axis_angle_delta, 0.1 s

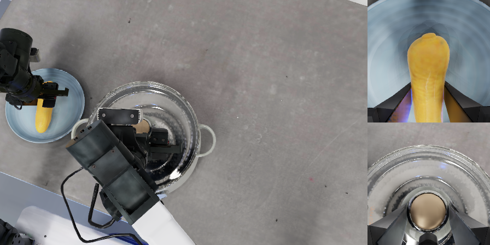R 316 105 186, 58 17 -79, 29 -96 1, 45. L 329 388 28, -1 -2 -100, 27 -96 1, 34. Camera 204 -27 806, 24 9 -97, 33 -94 0

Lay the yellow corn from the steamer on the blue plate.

right gripper: 0.0
left position: 0.3 0.2 0.1; rotation: 0.65 -0.75 -0.13 0.9; gripper: 0.0
